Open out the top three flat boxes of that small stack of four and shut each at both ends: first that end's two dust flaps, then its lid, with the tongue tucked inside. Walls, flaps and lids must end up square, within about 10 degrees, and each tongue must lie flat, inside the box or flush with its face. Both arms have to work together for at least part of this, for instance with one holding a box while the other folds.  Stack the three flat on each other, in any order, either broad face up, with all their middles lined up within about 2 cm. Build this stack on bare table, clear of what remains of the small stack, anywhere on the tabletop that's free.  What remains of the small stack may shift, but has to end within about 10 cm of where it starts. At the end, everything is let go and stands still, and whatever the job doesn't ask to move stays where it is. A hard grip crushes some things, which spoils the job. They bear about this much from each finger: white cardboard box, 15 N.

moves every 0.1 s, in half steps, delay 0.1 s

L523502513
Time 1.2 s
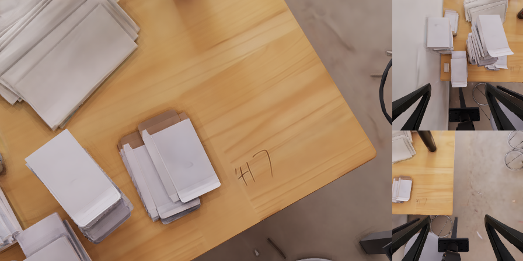C578 R593738330473588540586503551098 L442739242477588542586499550098

L545506528499500501500
L571526556493500499500
L579540571490496499500
L595558583492492500500
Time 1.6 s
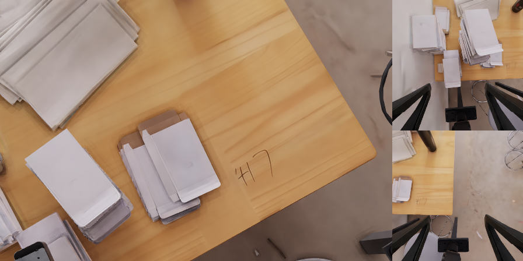C578 R593738330473588540586503551098 L452742249481589541590499544098

L602576590492488500500
L615596591492486500500
L616608592493484502500
L615626588493484502500
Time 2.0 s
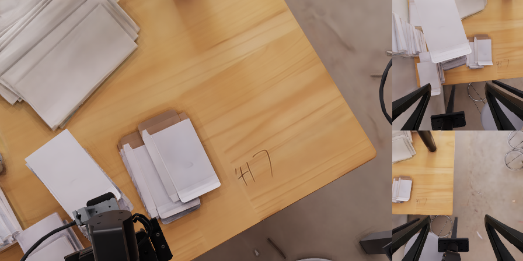C578 R593738330473588540586503551098 L474755266484591537592501539098

L609634583493486502500
L594634569492488500500
L583628561493490499500
L561614546494492500500
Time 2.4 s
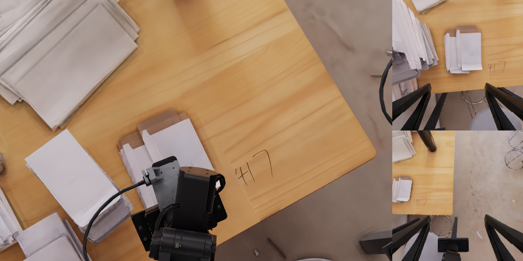C578 R593738330473588540586503551098 L494778281484593533592502539098

L548602534494494500500
L525576520499494501500
L509554517
L500528511503496503500
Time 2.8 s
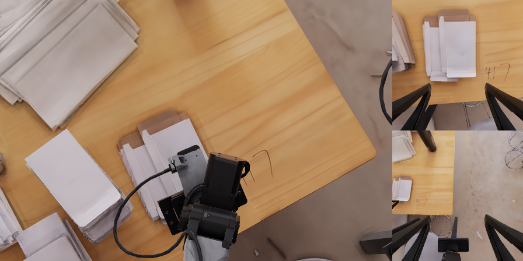C578 R593738330473588540586503551098 L502795287485594531591501541098

L498512511
L499506507
L497504506
L497502506
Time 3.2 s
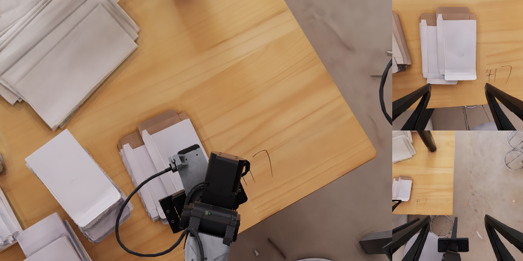C578 R593738330473588540586503551098 L502796287485594531591501541098

L499502507
L499502507
L497502506
L499500507
L500498506
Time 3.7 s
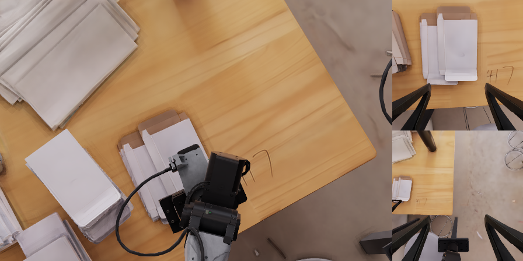C578 R593738330473588540586503551098 L502797288484594531591502542098

L502498504
L502496504
L502496504
L502496504
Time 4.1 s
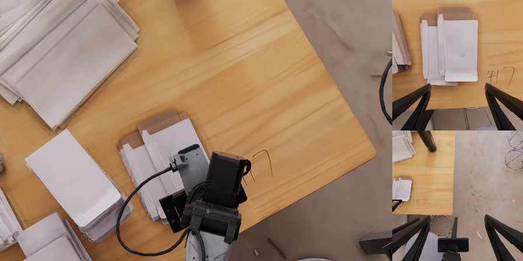C578 R593738330473588540586503551098 L502797288483594531591502542098

L500496503
L504512504
L509530508
L507546501
L503556491496502502500
L497552486
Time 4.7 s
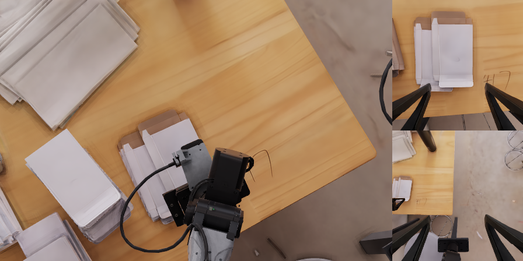C578 R593738330473588540586503551098 L504800291484592535591500542098

L495544485494500503500
L495530485
L495522482494500503500
L495516482493500502500
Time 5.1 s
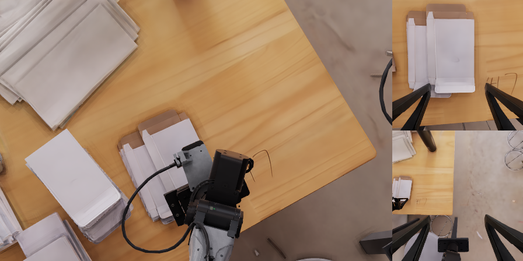C578 R593738330473588540586503551098 L504804292484592535591500542098

L495516482494500500500
L495516482494500500500
L495516482493500502500
L498510487
L498506493
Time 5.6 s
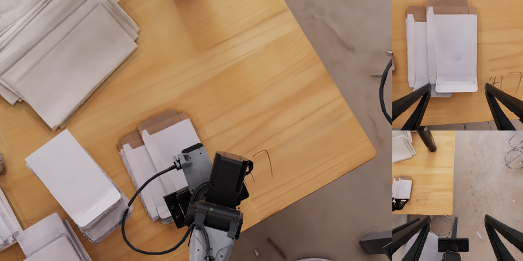C578 R593738330473588540586503551098 L504805291484593534591501542098

L498506493
L498506493
L500504494
hold
hold
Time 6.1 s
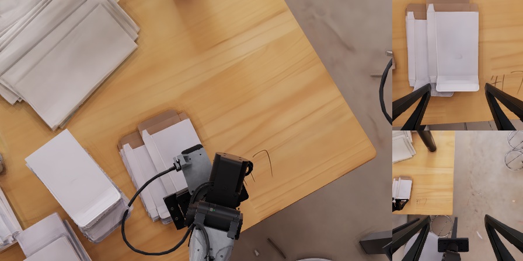C578 R593738330473588540586503551098 L503806290483593533591501542098

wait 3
L500512497
L503524494
L503528494
L503522500
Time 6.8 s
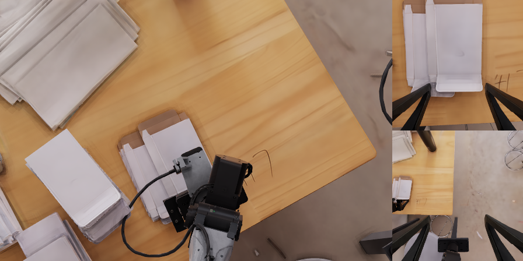C578 R593738330473588540586503551098 L503809288483593531591503542098

L502506507
L502496510506500500500
L502492513507500498500
L502492510506500500500
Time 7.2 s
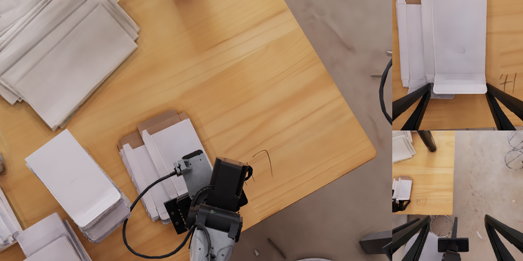C578 R593738330473588540586503551098 L504811288483593532591502542098

L500492508506500500495
L500492508506500500495
L500492508504500498495
L502492507503500500495
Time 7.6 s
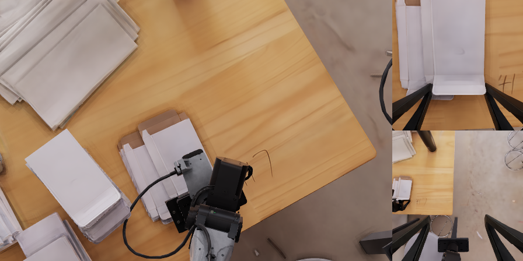C578 R593738330473588540586503551098 L504811288483593532591502542093

L500492506503500500495
L500492506503500500495
L500492506
L500492506
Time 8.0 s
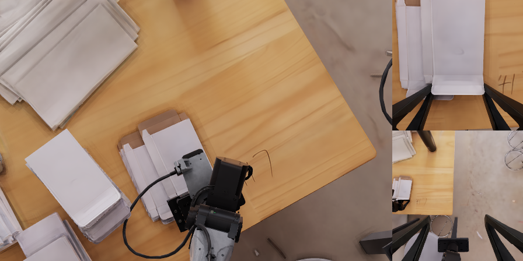C578 R593738330473588540586503551098 L504811288483593532591502542086

L500492506
L500492506
L500494506
L500494506503500500495
L502494504503498500495
L502494504503498500495
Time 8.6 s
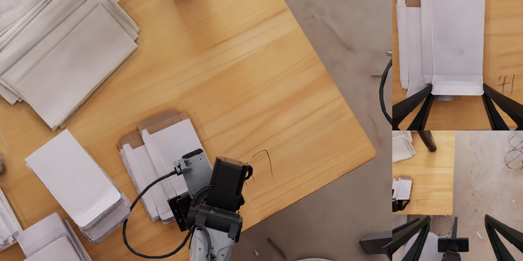C578 R593738330473588540586503551098 L503811288483593532591502542084

L502494504501500499495
L502494504501500499495
L503496503501500499508
L503494503
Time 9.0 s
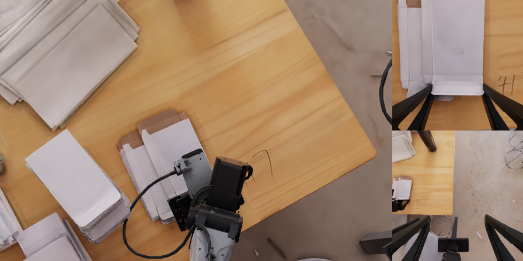C578 R593738330473588540586503551098 L503811288483593533591502542084

L503494503
L503496503
L502496504
L501496501
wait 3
R475520485503486503500 L502460510505506494500
R452538472506472505500 L503424520508512488500
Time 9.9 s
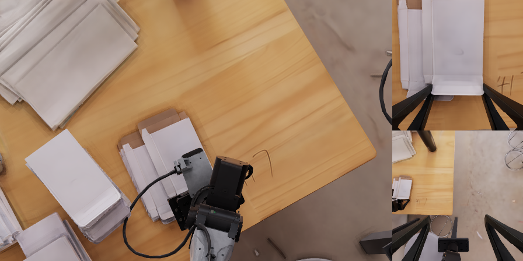C578 R592740330473588540586503552098 L504810289483593533591501542084

R412576451510446510500 L515404522508544477500
R383600437512428514500 L522408520505572469500
R363630421512406517500 L533444509494600462500
R353644414512390517500 L551476504487618458500
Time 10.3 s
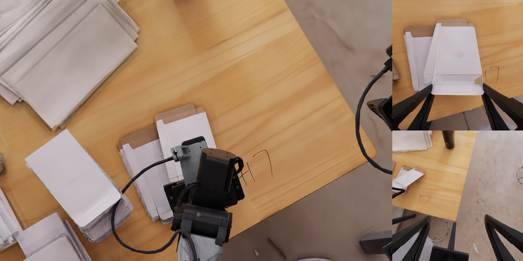C578 R576757324456583535564501577098 L505793293504592539597488520084

R354652410510378515500 L565488503490626452500
R358654408509368514500 L570498508494628451500
R370622422515366516500 L561512502497618451500
R382586433522366523500 L551512504504608449500
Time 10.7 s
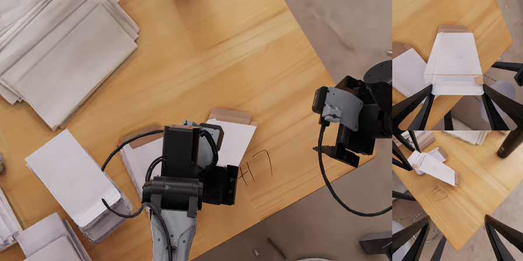C578 R553784314439579504506500600098 L511788294540590517588466467084

R403548448522386529500 L535516503507584457500
R419528455521404530500 L526518505510564463500
R444502475516440526500 L521526495505540477500
R461492489512468519500 L521534489498524487500
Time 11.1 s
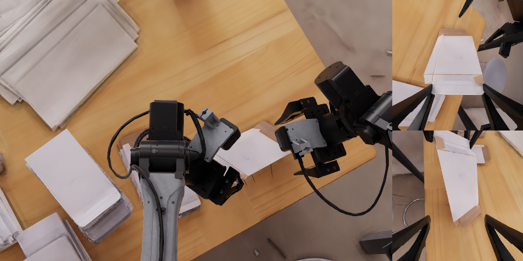C578 R543796307438576479462495592098 L515788294556583503568456441084

R474484495506484514500 L515534487494514492500
R481486496502490510500 L511534488491508495500
R481486496500492508500 L508534488490506493500
R481484496500494508500 L508534488490504493500
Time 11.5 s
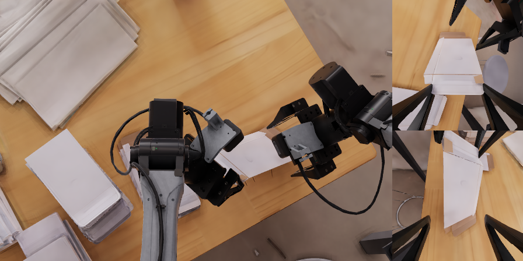C578 R542796307437574477455490589098 L515788294557582502564457436084

R483484498499494507500 L509534487490504493500
R483484498499494507500 L509534487487504493500
R484484499499496507500 L508532486489504495500
R489488500500498506500 L507524490491502495500
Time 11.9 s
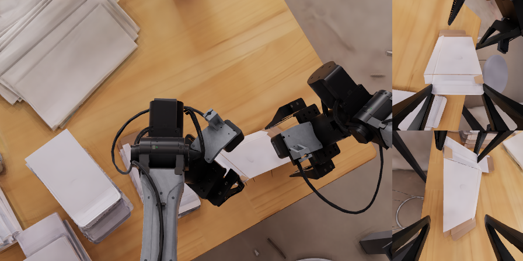C578 R540795306436573476454489588098 L516791294559581499562454436084

R493492499 L504510493
R496496502 L503504494
R497496503 L501504496
R497498503
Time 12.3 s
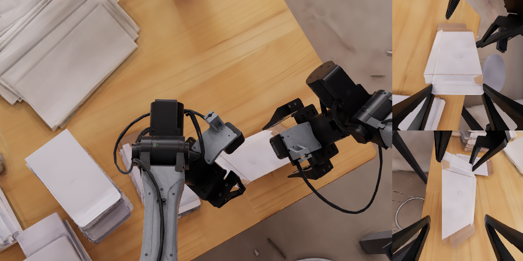C578 R540795306435572475453489588098 L516792293560580497561452437084

hold
hold
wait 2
R496516499499502499500
R490532499496502499500
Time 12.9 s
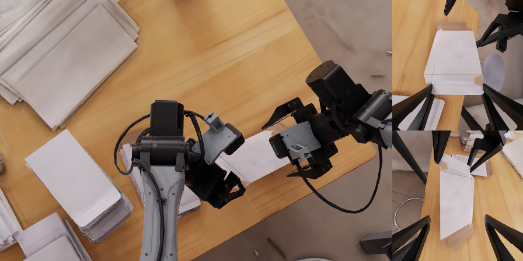C578 R538794307434571476453486587098 L516792292560580497561452437084

R487550496493504496500
R488562492489504495500
R493564488489506495500
R498568484487506493500
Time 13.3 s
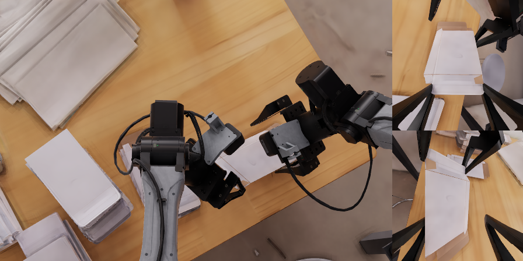C578 R533799309432569477454483587098 L516792292560580497561452437084

R495546487484500493500
R490526493483494495500
R493514504483494495500
R496508516483496495500
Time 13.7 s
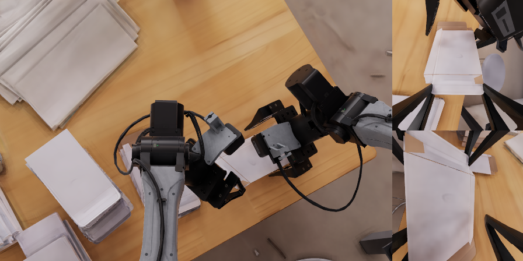C578 R531805308434570472453490588098 L516792292560580497561452437084

R504514507480494492500
R506518500478492491500
R506516500483492492500
R504512501484492493500
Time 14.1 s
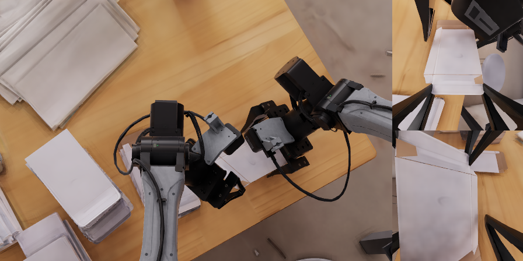C578 R530807306440569459449506586098 L516792292560580497561452437084

R510516495491494492500
R512522490497498492500
R514518491501500493495
R515518495501500493495
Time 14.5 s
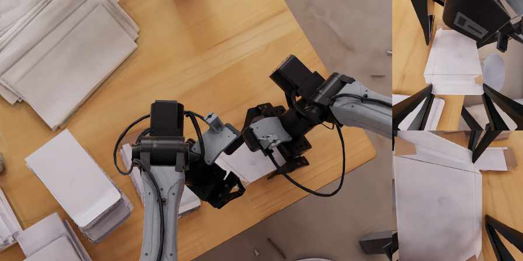C578 R530808306442568455447510584096 L516793292559580497561452437084

R517518497501500493495
R517518497501502493495 L503496500
R516518498501502493495 L503496500
R516518498501502493500 L504496501
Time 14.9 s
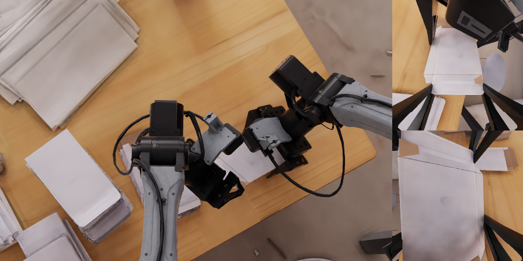C578 R530808305442568455447510584091 L516793292559581497562452438084

R516518498501502493500 L504496501
R514516500501502493500 L504496501
R509506505497500494495
R506496508490496496509
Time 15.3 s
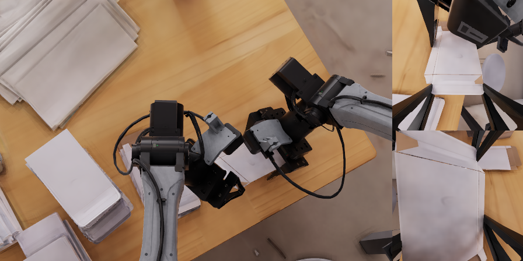C578 R531809305443568455446511584090 L516792292560580497562452438084

R504492504486494495500
R499494507487494496495
R493488504489492500495 L496502502
R492484503487492502495 L496502502
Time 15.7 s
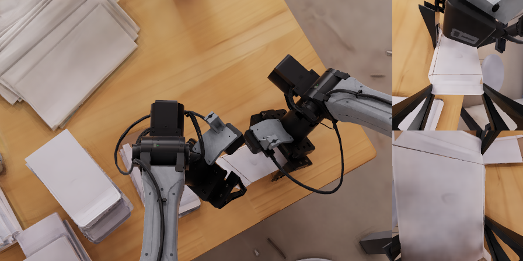C578 R534809303450569448445521581085 L517792292561579497560451437084

R493490499492494500495 L496502502
R494496492494498500495 L496502502
R493496493496500502495 L496502502
R493496496496500502495 L496502502
